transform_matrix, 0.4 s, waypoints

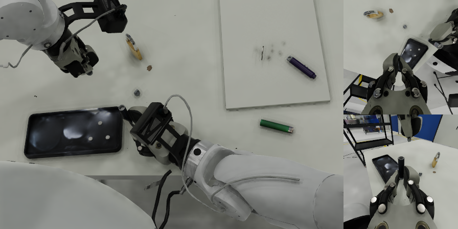R 388 53 70, 47 88 0, 88 -47 0, 11. L 460 133 132, 14 -11 -98, -87 -50 -7, 2. Camera 3 -215 860, 44 21 -87, 12 -98 -17
right matrix: 0.000 0.882 0.471 0.388 -0.002 -0.471 0.882 0.053 1.000 -0.001 0.002 0.070; gripper: 0.011
left matrix: 0.481 -0.866 0.140 0.460 -0.861 -0.496 -0.114 0.133 0.168 -0.065 -0.984 0.132; gripper: 0.002

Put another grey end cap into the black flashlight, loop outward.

right matrix: 0.001 0.882 0.471 0.388 -0.002 -0.471 0.882 0.053 1.000 -0.001 0.001 0.069; gripper: 0.000
left matrix: 0.703 -0.660 0.266 0.418 -0.637 -0.750 -0.179 0.098 0.317 -0.044 -0.947 0.151; gripper: 0.000
